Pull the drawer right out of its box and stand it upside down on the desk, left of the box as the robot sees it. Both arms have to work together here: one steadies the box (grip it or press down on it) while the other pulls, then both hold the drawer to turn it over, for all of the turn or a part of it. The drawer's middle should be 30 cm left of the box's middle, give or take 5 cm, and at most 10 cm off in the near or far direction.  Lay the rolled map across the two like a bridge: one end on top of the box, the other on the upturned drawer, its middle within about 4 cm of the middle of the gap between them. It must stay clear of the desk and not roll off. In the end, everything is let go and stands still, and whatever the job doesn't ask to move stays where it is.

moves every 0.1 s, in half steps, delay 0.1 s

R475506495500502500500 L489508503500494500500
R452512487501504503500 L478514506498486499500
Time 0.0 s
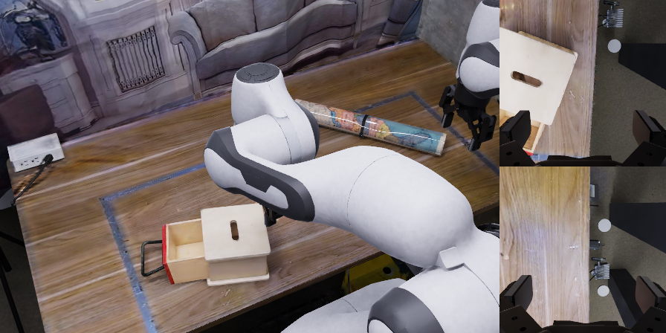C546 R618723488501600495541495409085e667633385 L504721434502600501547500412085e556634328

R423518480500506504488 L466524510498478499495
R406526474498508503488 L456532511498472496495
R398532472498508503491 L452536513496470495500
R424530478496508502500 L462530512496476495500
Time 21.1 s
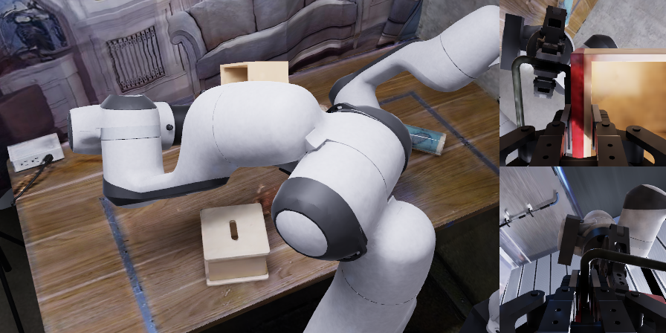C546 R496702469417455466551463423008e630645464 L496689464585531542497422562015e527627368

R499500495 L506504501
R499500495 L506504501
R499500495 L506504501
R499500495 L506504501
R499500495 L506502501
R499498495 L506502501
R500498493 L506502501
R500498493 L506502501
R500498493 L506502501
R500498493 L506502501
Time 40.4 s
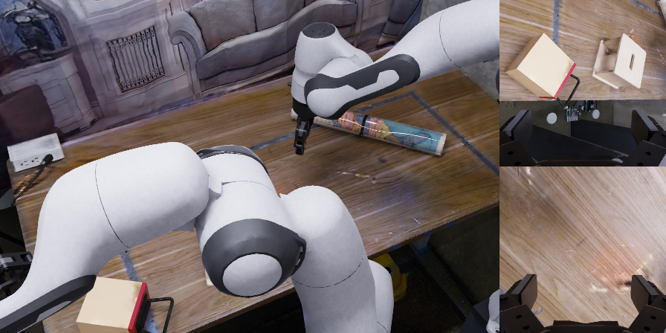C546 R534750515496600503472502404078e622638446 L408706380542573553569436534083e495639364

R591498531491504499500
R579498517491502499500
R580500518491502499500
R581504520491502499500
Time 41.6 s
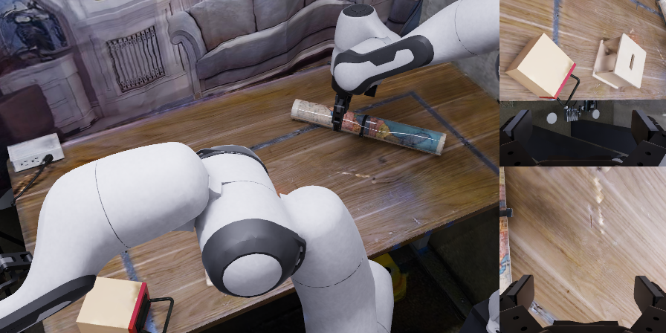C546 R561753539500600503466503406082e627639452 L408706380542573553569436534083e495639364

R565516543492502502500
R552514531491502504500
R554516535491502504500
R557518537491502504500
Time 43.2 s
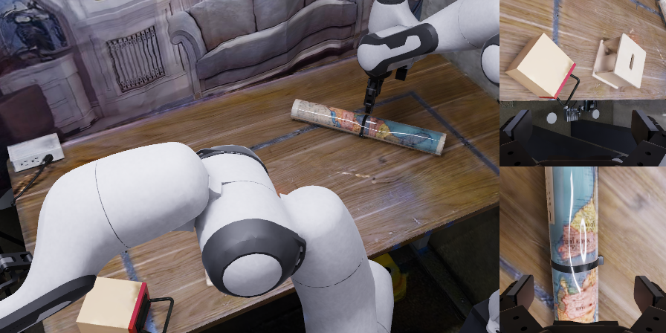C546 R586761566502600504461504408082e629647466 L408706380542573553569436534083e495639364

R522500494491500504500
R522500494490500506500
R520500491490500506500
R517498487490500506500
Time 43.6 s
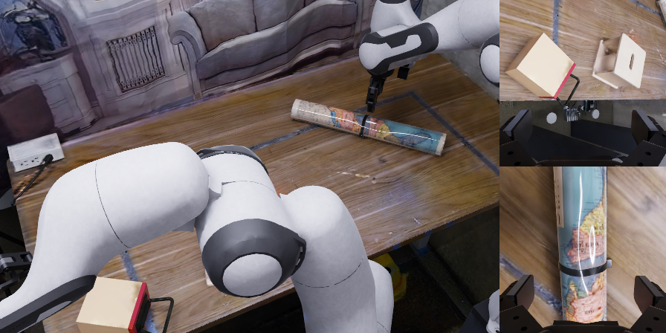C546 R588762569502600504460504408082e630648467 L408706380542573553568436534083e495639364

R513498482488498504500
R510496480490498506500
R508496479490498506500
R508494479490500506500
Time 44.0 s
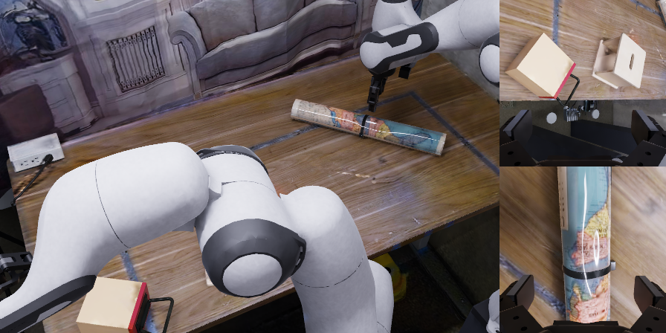C546 R589762569502600504460504408082e630648468 L408706380542573553568436534083e495639364

R508494479490500506500
R508496479490500506500
R508496479491500504500
R509496477491500504500
R509496477491500504500
R509496477491500504500
R509496477491500504500
R509496477491500504500
R507494481491498504500
R508492486493498503500
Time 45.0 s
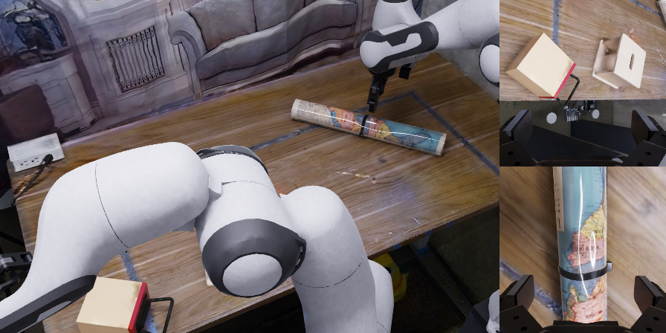C546 R589763568501600501460502408082e630648468 L408706380542573553568436534083e495639364

R506492490
R502490492
R501490491
R501490491
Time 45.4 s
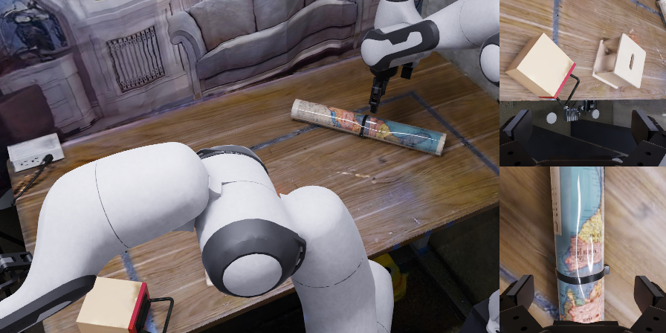C546 R590763568501600500461500408082e630649468 L408706380542573553568436534083e495639364

R500490493
R500490493
R500490493
R501492491
R501492491
R501492491
R501492494
R508518495
R515544498499496502500
R521572501
R521598503502494501500
R518598506
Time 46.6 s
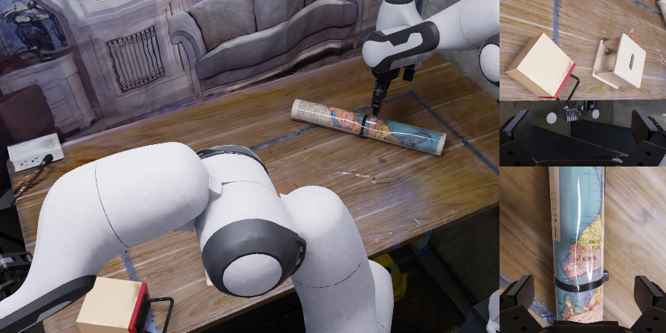C546 R592767567501600498462499407082e630650469 L408706380542573553568436534083e495639364

R509598505
R504594505
R500582504
R498572503
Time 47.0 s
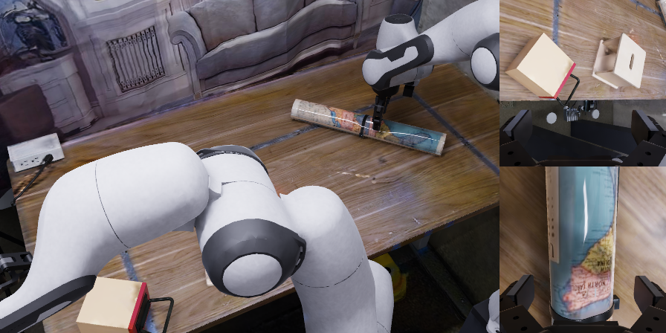C546 R594780567501600498463498407082e629655474 L408706380542573553568436534083e495639364

R497554505
R496542507
R496530507
R495524509
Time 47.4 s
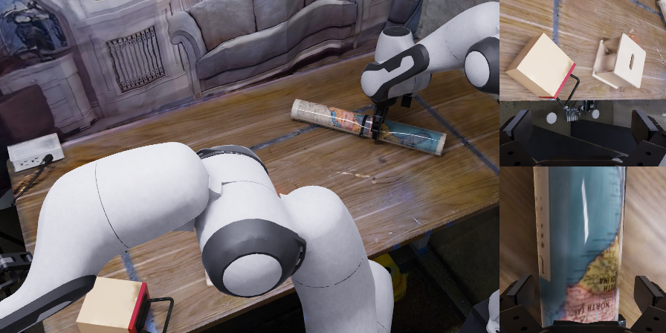C546 R594788567501600498464498407082e628658476 L408706380542573553568436534083e495639364

R495518509503500502460
R495514509503500502460
R494512510503500502460
R496510511503500502460
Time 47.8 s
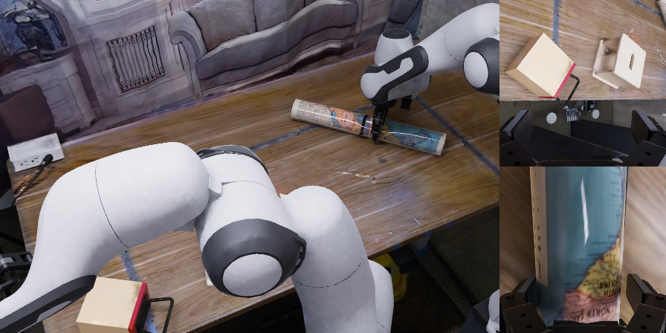C546 R594789567501600498464498407066e628659477 L408706380542573553568436534083e495639364

R495510509503500502460
R496514507503500502460
R496514507503500502460
R496514507503500502460
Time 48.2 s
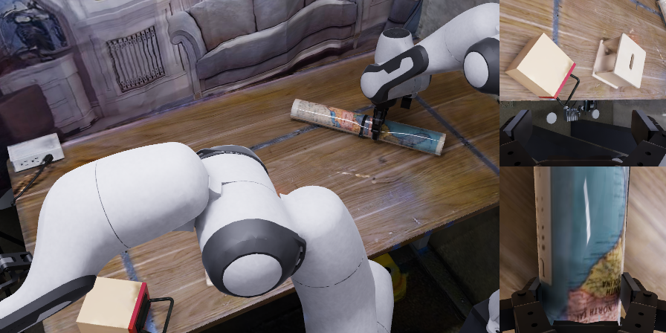C546 R594789567501600498464499407057e628659477 L408706380542573553568436534083e495639364

R496514507
R496514507
R496514507
R497514505
R496488502
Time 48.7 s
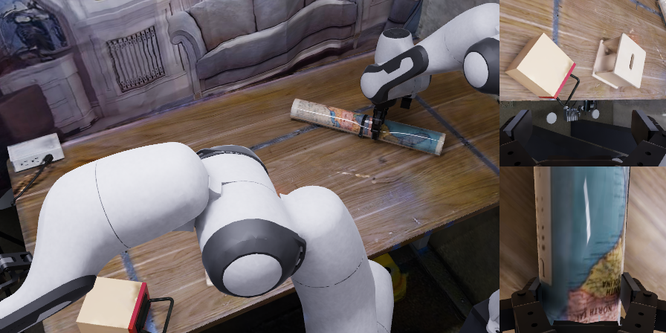C546 R594789567501600499463499407057e628659477 L408706380542573553568436534083e495639364

R493462500
R467434473500492500490
R442408445500486500490
R419390414498482499490
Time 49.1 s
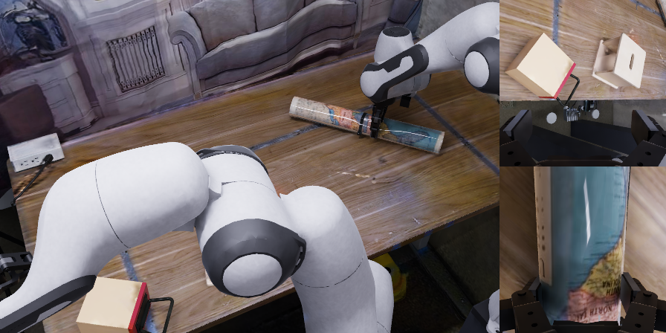C546 R592786568500600500465500406057e628658475 L408706380542573553568436534083e495639364

R411384388498480496490
R444410403499486495490
R452416401500486493490
R456418399498488492490
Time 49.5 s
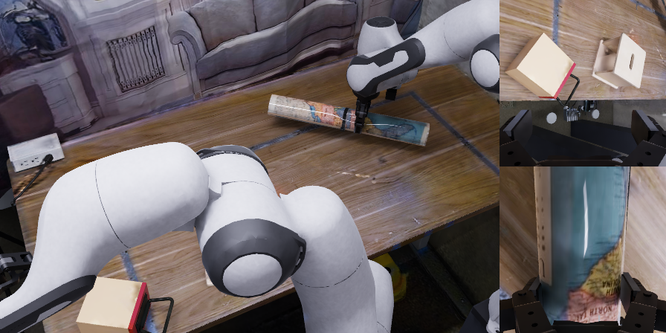C546 R576773558498600500475500403057e626650467 L408706380542573553568436534083e495639364

R446412391498486492490
R437404383499484490490
R440412390502486489490
R453424400502488489490
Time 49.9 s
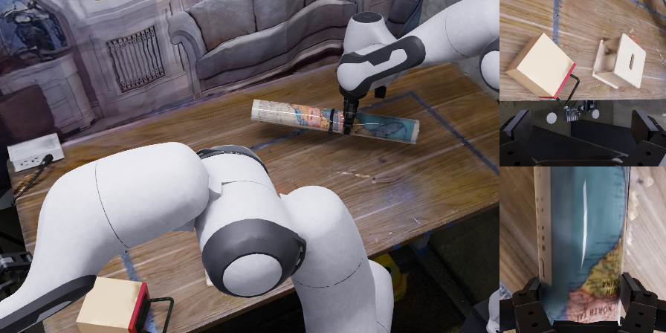C546 R564763545497600499484498401057e625644460 L408706380542573553568436534083e495639364

R463438410502490489490
R486456433502494489490
R487464436504494489490
R481466435504494489490
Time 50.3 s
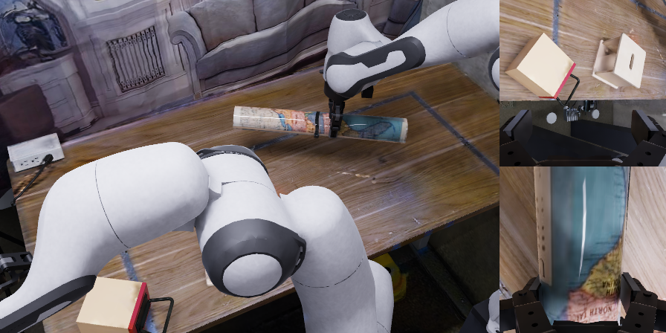C546 R554755534498600498492498400057e624640453 L408706380542573553568436534083e495639364

R472466425504492489490
R480468437503494490490
R477470433504492489490
R476472432504492489490
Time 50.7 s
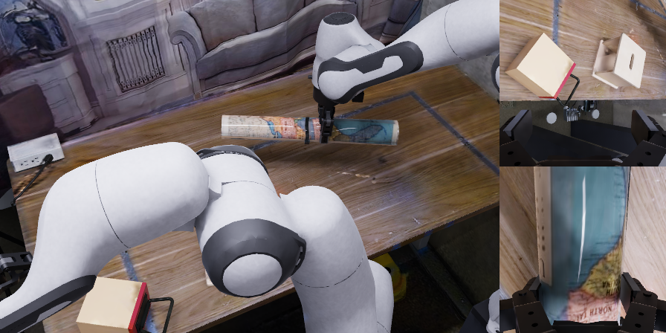C546 R546753526498600498498498400057e623639450 L408706380542573553568436534083e495639364

R468474425504490489490
R479476438504494489490
R474480438504494489490
R471480439506492490490
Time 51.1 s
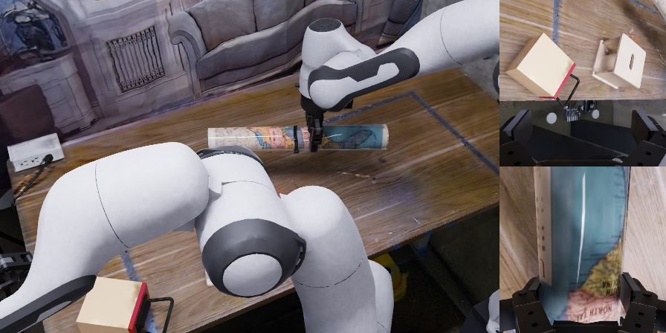C546 R538752516499600498505498400057e622639447 L408706380542573553568436534083e495639364

R465482435506490490490
R473482447506494490490
R469482447506494490490
R465482446506492490490
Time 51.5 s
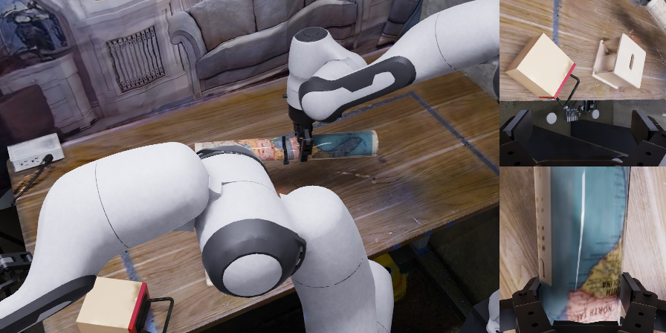C546 R530751507499600498511498401057e620639445 L408706380542573553568436534083e495639364

R456484441506490490490
R465486453506494490490
R460490453506494490490
R456492453506492490490
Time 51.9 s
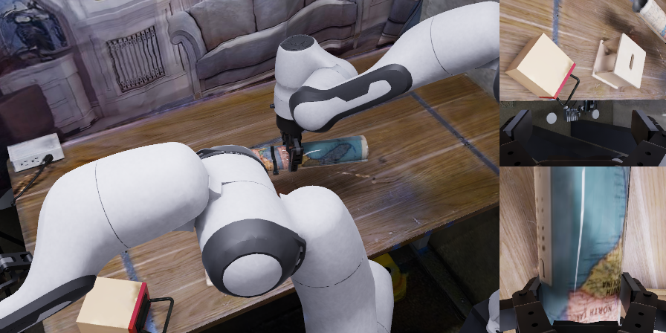C546 R523750498500600498518498402057e617639443 L408706380542573553568436534083e495639364

R447494448506490490490
R459494459506494490490
R456494457506494490490
R452492455508492491490
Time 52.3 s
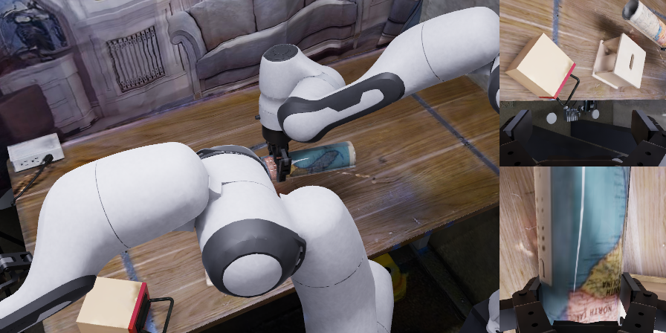C546 R515750489501600498525498403057e614640442 L408706380542573553568436534083e495639364

R446492449508490491490
R456492460507494492490
R454492456507494492490
R451492457508492491490
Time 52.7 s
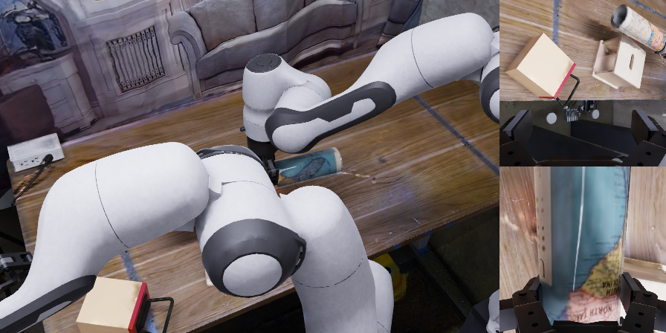C546 R507750480501600498531498405057e610643442 L408706380542573553568436534083e495639364

R444490450508490491490
R454490461508494491490
R450492459508494491490
R448492458508494491490
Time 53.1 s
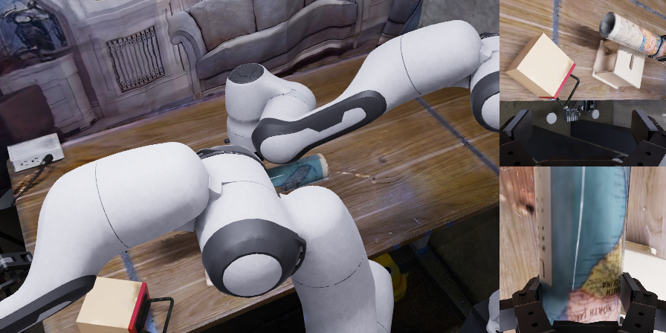C546 R499750472502600498538498407057e605646441 L408706380542573553568436534083e495639364

R441492451509492493490
R451492461509494493490
R449492460509494493490
R446492458510492492490
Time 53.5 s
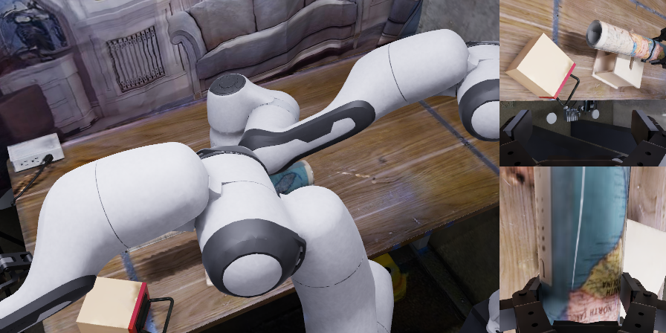C546 R491751463503600498544497410057e600649440 L408706380542573553568436534083e495639364

R438490451510490492490
R448490462509494493490
R446494458509494493490
R443496459510494494490
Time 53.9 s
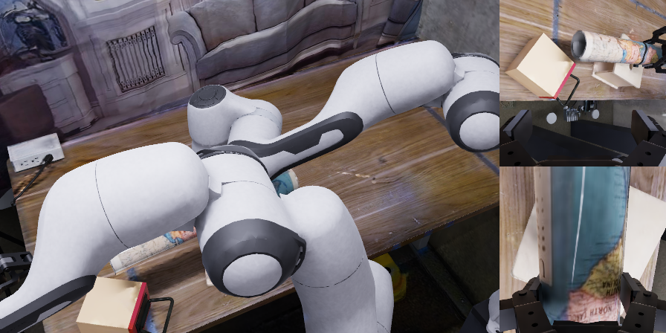C546 R483751455504600499550497413057e594654438 L408706380542573553568436534083e495639364

R435496452510492494490
R433510448510492494490
R435520452510494494490
R444526462510498494490
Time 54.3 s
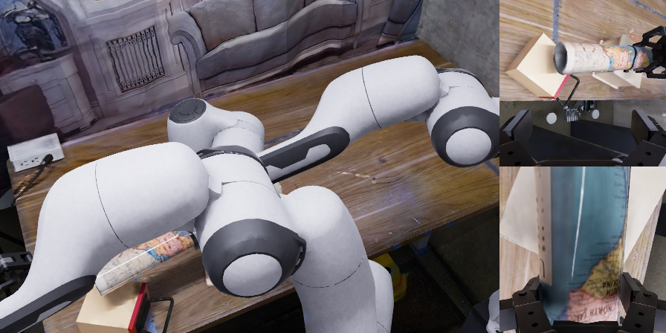C546 R474752446504600499555497417057e588661436 L408706380542573553568436534083e495639364

R461518484509502496490
R470518496509504496490
R479516504509506496490
R484514504511506497490
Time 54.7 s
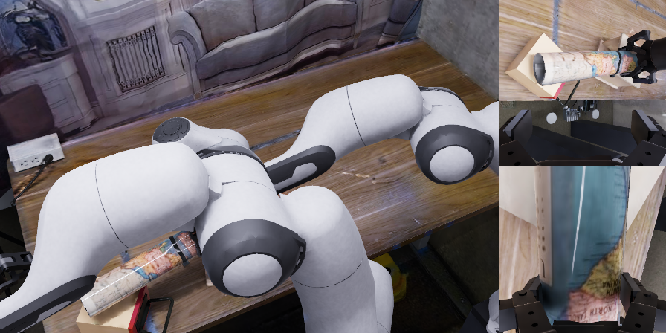C546 R468758440505600499557496418057e583668434 L408706380542573553568436534083e495639364

R486512503511506497490
R488508500511506497490
R488504500511506497490
R490504501511506497490
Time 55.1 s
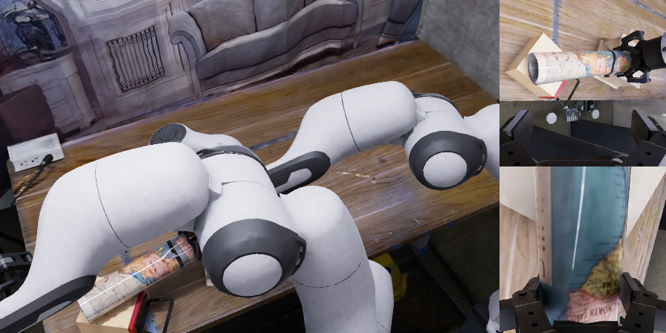C546 R467761440505600499557496418057e581672433 L408706380542573553568436534083e495639364

R493508503511506497490
R493514503511506497490
R495520504511506497490
R495520504511504497490
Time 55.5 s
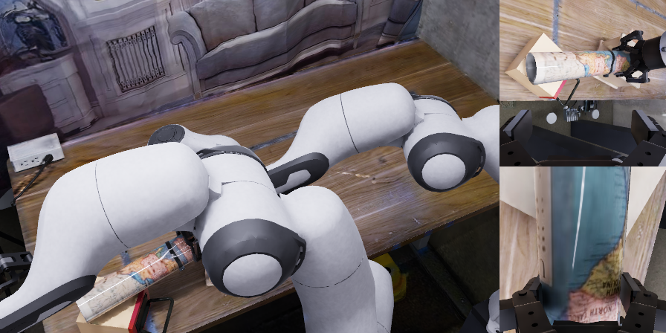C546 R466761439505600499557496418057e581672433 L408706380542573553568436534083e495639364

R495520504511504497490
R495520504511504497490
R495520504511506497490
R495520504511506497490
R495520504511506497490
R497518505511504497490
R497518505511504497490
R497518505511504497490
R497518505511504497528
R497518505511504497528
R497518505511504497528
R496514507511506497521
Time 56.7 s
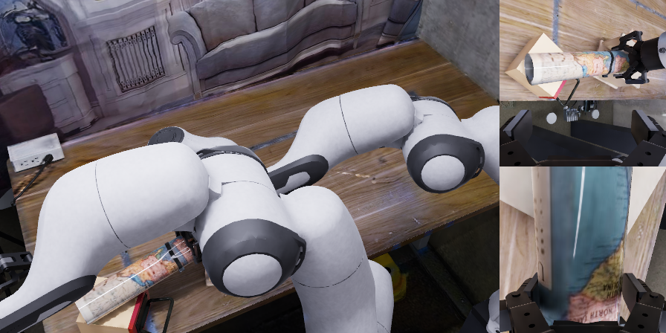C546 R466763439506600499557496418068e580673433 L408706380542573553568436534083e495639363

R494502506509506501513
R492488505506504501500
R494482506
R495480509
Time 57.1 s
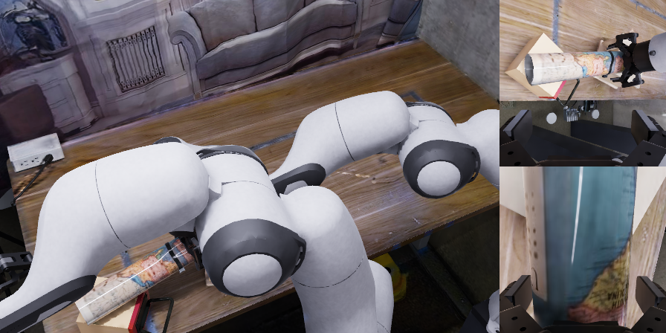C546 R466766439507600502556498417085e579675432 L408706380542573553568436534083e495639363

R498482508
R499484506
R499484506
R500484504
R500484504
R500468504
R500454504
R501426505
